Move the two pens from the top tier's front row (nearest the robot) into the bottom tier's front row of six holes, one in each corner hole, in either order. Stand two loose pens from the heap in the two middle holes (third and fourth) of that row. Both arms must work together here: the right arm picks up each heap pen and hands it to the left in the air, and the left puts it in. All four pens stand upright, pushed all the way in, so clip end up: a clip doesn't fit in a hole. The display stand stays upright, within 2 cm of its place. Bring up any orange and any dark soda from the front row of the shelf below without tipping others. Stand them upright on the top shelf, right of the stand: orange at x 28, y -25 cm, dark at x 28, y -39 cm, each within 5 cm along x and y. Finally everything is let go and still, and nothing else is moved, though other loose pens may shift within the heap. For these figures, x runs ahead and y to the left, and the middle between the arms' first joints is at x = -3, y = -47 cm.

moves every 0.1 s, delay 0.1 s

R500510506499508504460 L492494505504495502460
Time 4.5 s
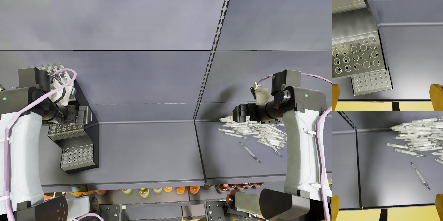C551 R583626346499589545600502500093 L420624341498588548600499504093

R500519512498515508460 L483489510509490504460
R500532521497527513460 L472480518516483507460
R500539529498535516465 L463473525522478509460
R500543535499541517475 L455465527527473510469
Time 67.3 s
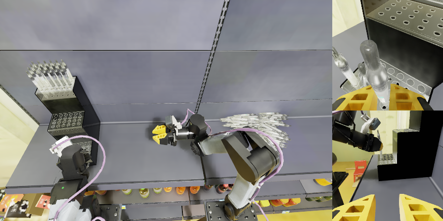C551 R489654341400501494494502600020 L404663329442543570575495566009

L501497499
hold
L500502499
hold
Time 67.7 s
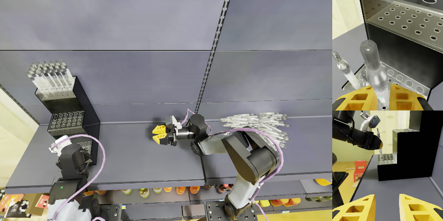C551 R489654341400501494494502600020 L404662328442543569575495566009

hold
hold
L500503500500499497492
L501506499501497494492
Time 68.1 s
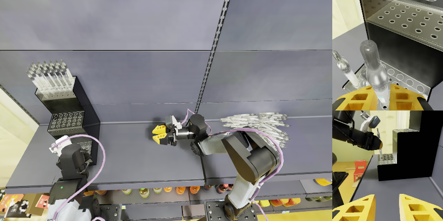C551 R489654341400501494494502600020 L404662328442543569576496565009

L501509498501495492492
L501509498501495491492
L500509498500496493492
L500508499500497495492
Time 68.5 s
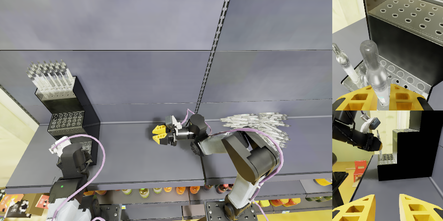C551 R489654341400501494494502600020 L405664328442546568573493568009

L501510500498498496492
L501511500497499496492
L501513501497499497492
L502512502497500498492
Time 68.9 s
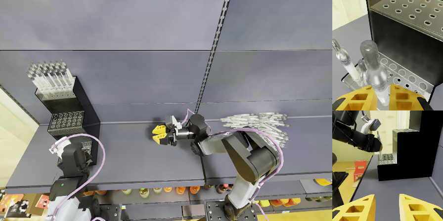C551 R489654341400501494494502600020 L404665328442548566572493569009

L502513502
L503515502497501499492
L503518502496501499492
L503520502496501499492
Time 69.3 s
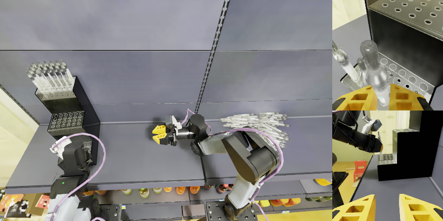C551 R489654341400501494494502600020 L404666328441548565572494569009

L503523500496501499492
L500500500500500500492
hold
hold
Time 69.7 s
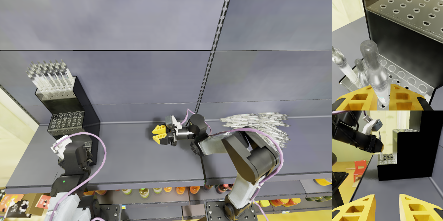C551 R489654341400501494494502600020 L404666329441548565572495569009

hold
L501497499501500501492
L501492498502499502492
L501489497503499503492
L501487497504498503492
L500490498503498503492
L499494498502498502492
